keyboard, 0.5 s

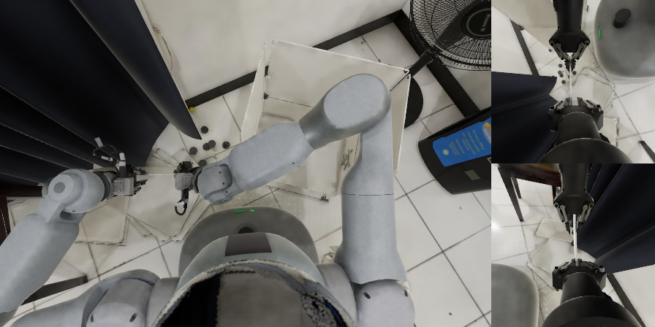R -242 833 173, -59 77 25, 0 -31 95, 5. L -332 813 159, 9 95 30, 0 30 -95, 22. Camera 1243, 0 97 24, 100 0 0

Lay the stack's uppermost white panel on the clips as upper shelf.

R> d35 f31 w13 k1 q4 j13 x5 L> d10 f6 w5 k1 e5 l18
